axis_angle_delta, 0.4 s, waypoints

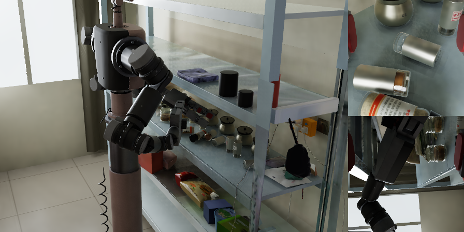R 278 -53 195, 51 85 -9, -9 -5 -99, 106. L 468 0 118, 64 -63 -45, -72 -70 -4, 106. Base. Camera -512 -1738 869, 38 86 -34, 91 -41 0

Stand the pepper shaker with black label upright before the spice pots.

right position: 0.0 0.0 0.0; rotation: 0.50 -0.86 0.11 0.1
left position: 0.0 0.0 0.0
base: 0.1 2.0 0.0
